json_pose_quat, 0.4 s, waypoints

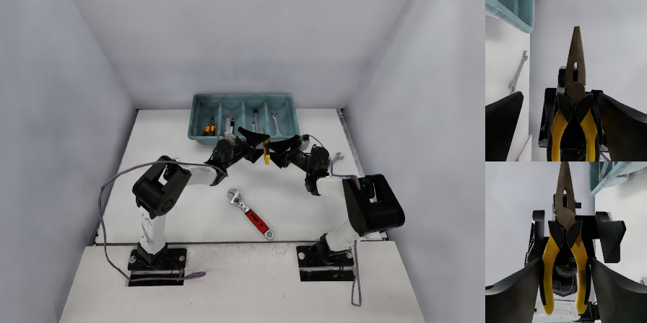R 357 -111 189, 66 75 -3, -3 -1 -100, 57. L 396 -96 171, 66 -75 -7, 5 -4 100, 87. Camera -109 9 852, 53 -2 -85, -2 -100 1
{"right": {"position": [0.357, -0.111, 0.189], "rotation": [0.655, -0.668, 0.258, -0.241], "gripper": 0.057}, "left": {"position": [0.396, -0.096, 0.171], "rotation": [0.640, 0.682, 0.262, 0.237], "gripper": 0.087}}

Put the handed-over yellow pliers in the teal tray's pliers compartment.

{"right": {"rotation": [0.656, -0.665, 0.260, -0.245], "gripper": 0.016}, "left": {"position": [0.405, -0.097, 0.186], "rotation": [0.646, 0.669, 0.265, 0.253], "gripper": 0.007}}
